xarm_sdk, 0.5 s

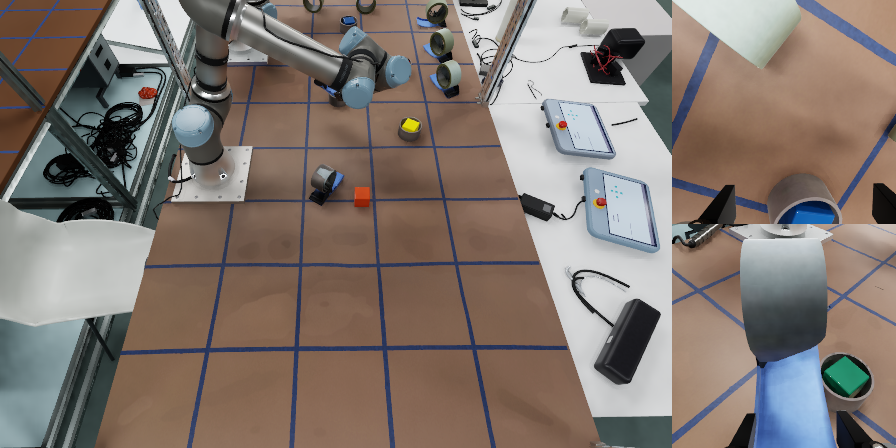R 451 -145 174, -47 58 -67, 73 68 9, 54. L 414 587 117, 25 -7 -96, 86 47 19, 88. Camera 430 -1154 989, -1 50 -86, 100 0 -1
right.set_servo_cartesian([450.6, -145.2, 174.2, 172.6, -47.8, 138.7])
right.set_gripper_position(520)
left.set_servo_cartesian([414.3, 586.5, 116.8, 168.8, 10.3, 116.7])
left.set_gripper_position(850)

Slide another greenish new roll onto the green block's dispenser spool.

right.set_servo_cartesian([450.7, -145.4, 174.1, 172.5, -47.8, 138.7])
right.set_gripper_position(137)
left.set_servo_cartesian([317.9, 668.5, 131.1, 178.4, 12.3, 160.7])
